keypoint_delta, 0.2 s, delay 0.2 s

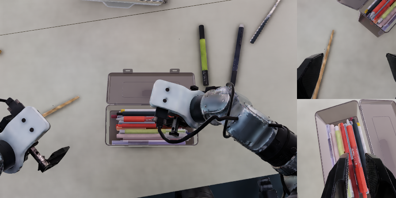R 20 767 132, -66 75 7, 22 11 97, 21. L -176 721 91, 47 77 43, 68 0 -74, 82. Camera 844, 0 98 21, 100 0 0

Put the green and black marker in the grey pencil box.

R526495531539506623597502593 L500500500503500497497500503
